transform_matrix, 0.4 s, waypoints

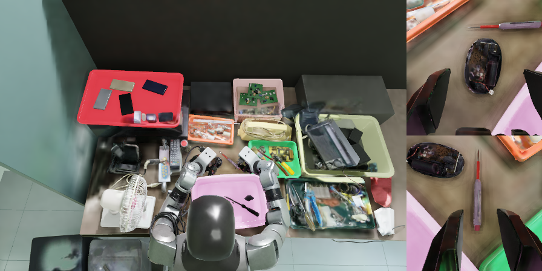R 365 -128 79, 41 50 -76, 78 -63 0, 29. L 355 8 81, 49 -46 -74, -69 -73 0, 72. Camera -29 35 1148, 43 0 -90, 5 -100 2
right matrix: 0.476 0.777 0.411 0.365 0.591 -0.629 0.505 -0.128 0.651 0.003 -0.759 0.079; gripper: 0.029
left matrix: 0.538 -0.685 0.491 0.355 -0.506 -0.728 -0.462 0.008 0.674 0.000 -0.738 0.081; gripper: 0.072

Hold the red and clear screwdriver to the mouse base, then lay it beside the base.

right matrix: 0.485 0.770 0.415 0.364 0.582 -0.638 0.504 -0.131 0.653 -0.003 -0.758 0.080; gripper: 0.030
left matrix: 0.541 -0.683 0.490 0.352 -0.509 -0.730 -0.457 0.011 0.670 -0.002 -0.743 0.078
